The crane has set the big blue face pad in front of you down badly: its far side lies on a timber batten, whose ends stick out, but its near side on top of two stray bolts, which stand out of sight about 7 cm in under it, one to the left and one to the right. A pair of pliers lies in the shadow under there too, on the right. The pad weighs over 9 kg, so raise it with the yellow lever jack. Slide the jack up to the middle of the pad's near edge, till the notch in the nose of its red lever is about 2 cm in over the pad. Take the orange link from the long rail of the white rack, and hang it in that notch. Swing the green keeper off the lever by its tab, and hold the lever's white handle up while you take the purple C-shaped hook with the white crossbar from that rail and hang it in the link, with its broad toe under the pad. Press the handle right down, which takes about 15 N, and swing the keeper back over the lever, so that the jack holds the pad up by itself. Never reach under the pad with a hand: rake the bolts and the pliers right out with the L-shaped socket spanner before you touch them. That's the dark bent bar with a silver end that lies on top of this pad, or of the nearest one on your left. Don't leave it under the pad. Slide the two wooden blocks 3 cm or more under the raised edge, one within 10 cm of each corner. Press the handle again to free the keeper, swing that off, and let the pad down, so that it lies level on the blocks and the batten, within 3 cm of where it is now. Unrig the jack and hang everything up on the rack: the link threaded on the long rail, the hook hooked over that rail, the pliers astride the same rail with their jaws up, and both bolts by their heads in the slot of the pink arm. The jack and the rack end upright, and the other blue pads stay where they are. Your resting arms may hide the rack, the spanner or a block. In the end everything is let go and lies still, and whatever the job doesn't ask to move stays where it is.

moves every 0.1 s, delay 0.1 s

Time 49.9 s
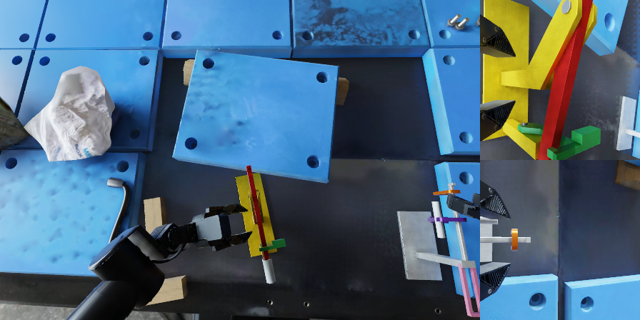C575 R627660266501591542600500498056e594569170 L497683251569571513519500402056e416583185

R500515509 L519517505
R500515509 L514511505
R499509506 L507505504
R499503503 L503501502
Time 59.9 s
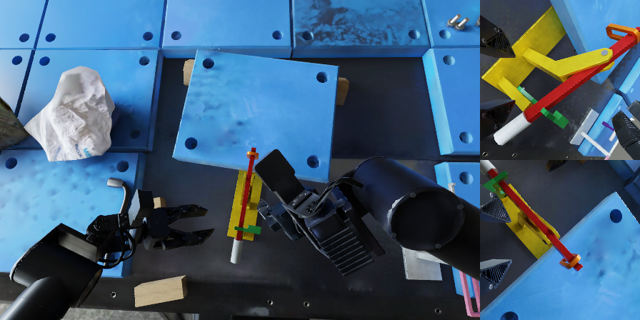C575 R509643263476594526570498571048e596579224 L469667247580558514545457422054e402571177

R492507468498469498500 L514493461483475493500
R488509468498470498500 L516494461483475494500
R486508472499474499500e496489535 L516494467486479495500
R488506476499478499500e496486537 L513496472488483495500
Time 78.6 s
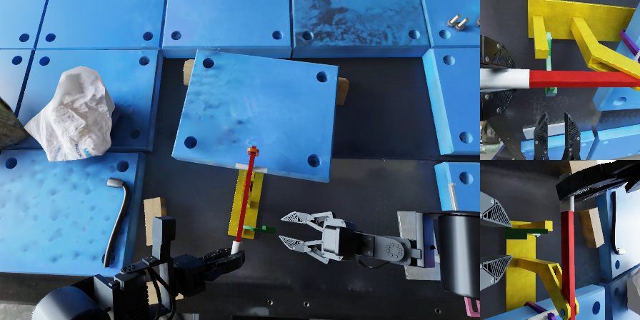C575 R516660246430570513518500598036e620552225 L490660231573566519568429484024e405564166

R499502493 L499520505509499499490
R500501497 L499520506509499500490
L499519506509499500490
L499518506508499499490
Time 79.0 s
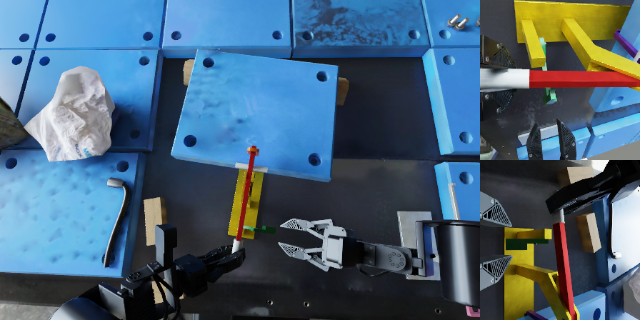C575 R516660243428568513518500598036e619553224 L490667232575561527567430474024e407566166

L498515506506499499490
L498514505505499500490
L498513504505499501490
L498512504504499501490
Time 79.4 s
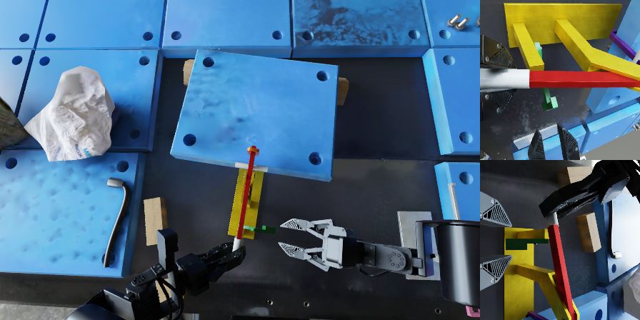C575 R516660243428568513518500598036e619553224 L490672233576556533565431468024e410569166

L498509503
L497507502
L496507502
L496507502
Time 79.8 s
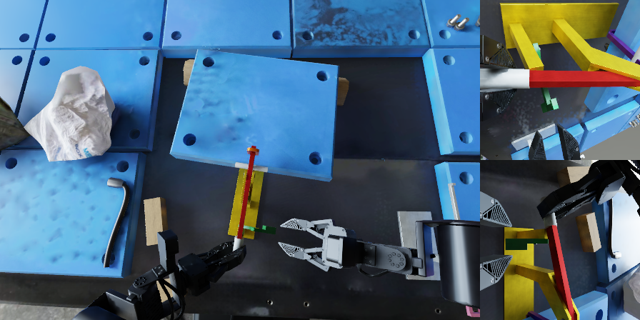C575 R516660243428568513518500598036e618555225 L490673234576555534564431466024e411570167

L496507502
L496507502
L496507502
L496507502
L496507502
L496507502
L496507502
L496507502
L496507502
R488511505 L496507502
R476522509 L496507502
R475519507 L496507502
R483514503 L496507502
R493508500 L496507502
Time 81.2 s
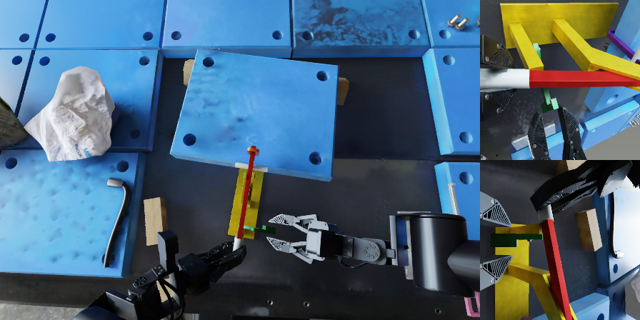C575 R508667246428568513518499598036e614560228 L490673234576555534564431466024e411570167

R497502499 L496507502
L496507502
L496507502
L496507502
L496507502
L496507502
L496507502
L496507502
L496507502
L496507502
L496507502
L496507502
R500500500499500499464 L496507502
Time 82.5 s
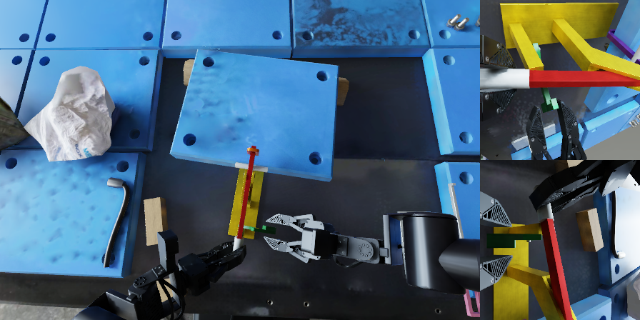C575 R507668246428568513518500598036e612562229 L490673234576555534564431466024e411570167

R500500500499500499464 L496507502
R499498501500500500475 L496507502
R499498500500500501483 L496507502
R496495501499500495483 L496507502
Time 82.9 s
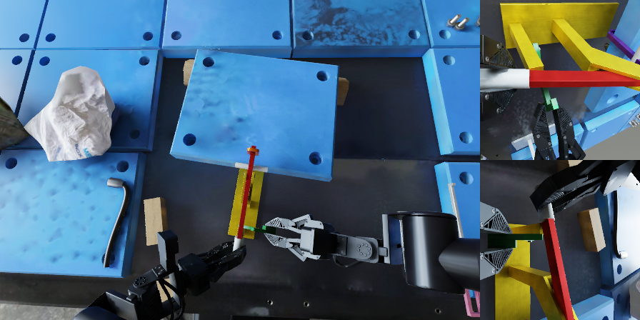C575 R507669246429569513518500598018e612561230 L490673234576554534564431466024e411570167

R493492501498500488483 L496507502
R490490502498500486490 L496507502
R490490502498499487490 L496507502
R489491502498499487490 L496507502
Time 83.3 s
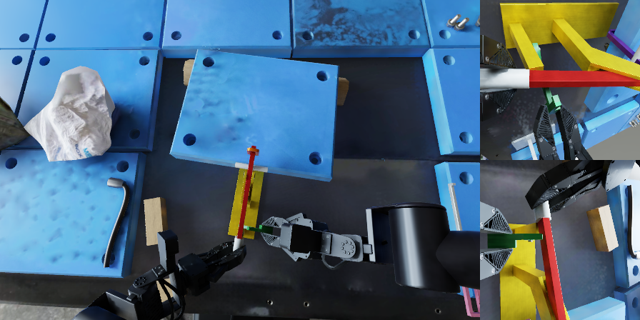C575 R505666246443582510519500598018e609562234 L490673234576554534564431466024e411570167

R488491503498499487490 L496507502
R489492503498499488490 L496507502
R490494502499499490490 L496507502
R491495502499500492490 L496507502
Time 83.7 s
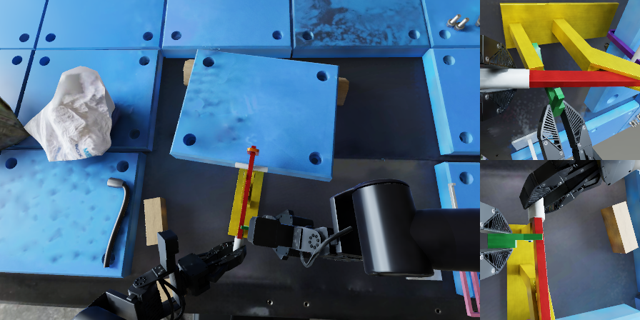C575 R502663247458590508518500598018e602566241 L490673234576554534564431466024e411570167

R491496502499500493490 L496507502
R491496502499500493490 L496507502
R491496502498500493490 L496507502
R492497502499500494490 L496507502
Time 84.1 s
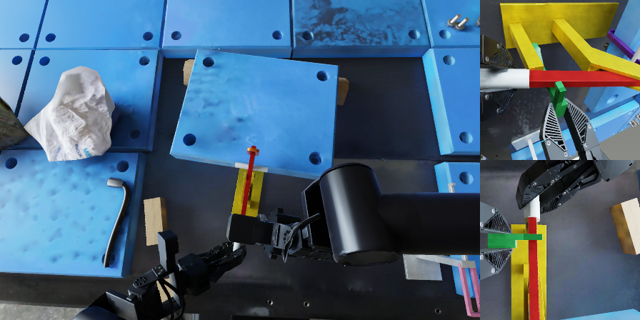C575 R499662247471595505518500598018e592572245 L490673234576554534564431466024e411570167

R495498501 L496507502
R496499501 L496507502
R496499501 L496507502
R496499501 L496507502
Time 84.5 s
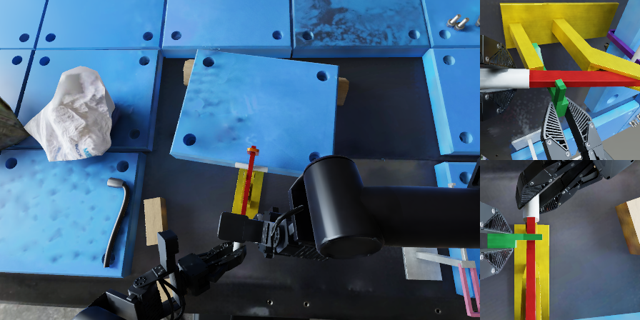C575 R499662247474596505518500598018e588574246 L490673234576554534564431466024e411569167

R496499501 L496507502
R496499501 L496507502
R496499501 L496507502
R496499501 L496507502
R496499501 L496507502
R496499501 L496507502
R496499501 L496507502
R496499501 L496507502
R496499501 L496507502
R496498501500500501519 L496504500499499502490
R496498501500500501519 L496502499497499502490
R497498501500500501516 L496499498496500503490
R500500500500500500507 L496497497496500502490
R508484499e507492505 L495497496496500502490
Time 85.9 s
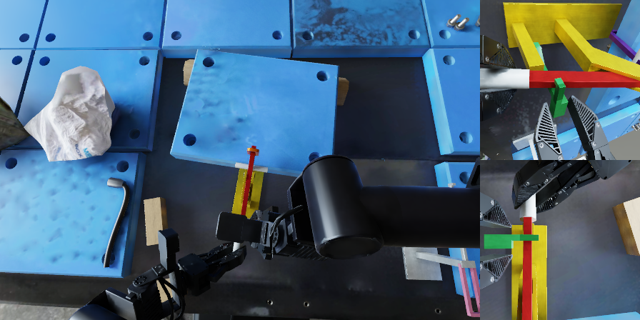C575 R498661247473596505518500598035e589573246 L491671233576557532565431469024e410568166

R516467498502500499500e514489504 L495497496496500502490
R533488499513501495500 L496499498
R546516493520501491500 L497500500
R555533474518500488500 L497499501
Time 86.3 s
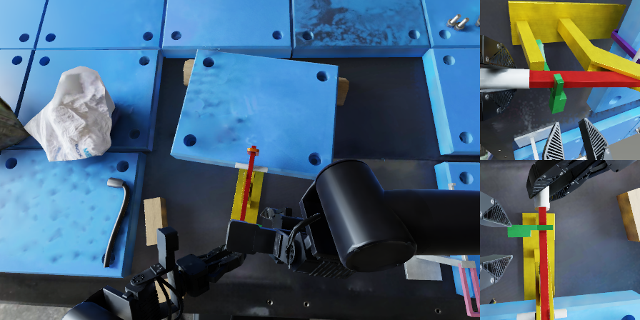C575 R510657248480595523519481596036e594573241 L490669233575559530566430472024e408567166

R553536474519500489500e516504467 L498498502
R550541474517500489500e509507469 L498499502
R547544475517500489500 L499499502
R539546478517501490500 L499499502
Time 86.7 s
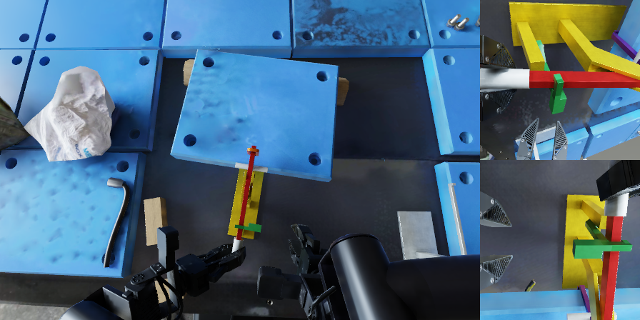C575 R529671243494585552515449585036e597576228 L490669233575560529567431472024e408567166

R534549477515500490500 L499499502
R525542483513500491500 L499499502
R521536485510500492500 L499499501
R513525490507500495500 L499499501
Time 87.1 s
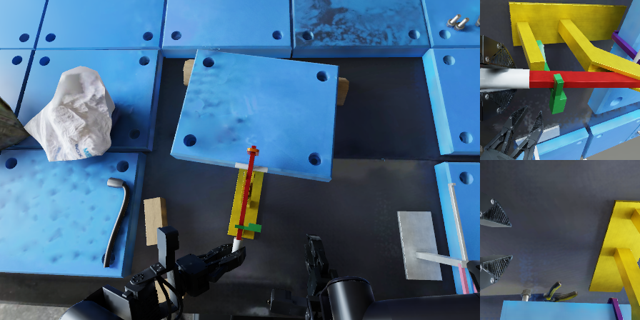C575 R539687238504574567509433573036e592582218 L490669233575560529567431472024e408567166

R509516493505500497500e490507480
R504507497e497503486
R503504495
hold
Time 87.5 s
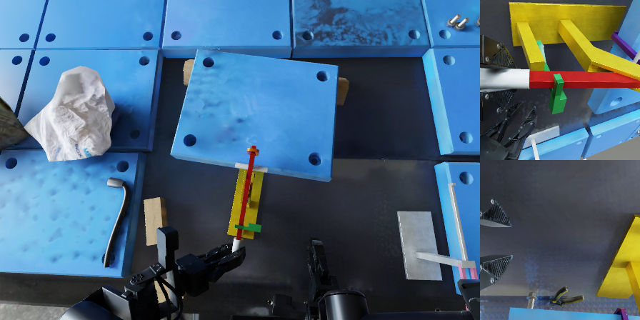C575 R542692235506569572506428569036e588585212 L490669233574560529567431472024e408567166

hold
hold
R500494505499507503500 L500499501501500500522
R500488509498513506500 L500499501501500500522
R501479516498522510500 L500500500500500500519
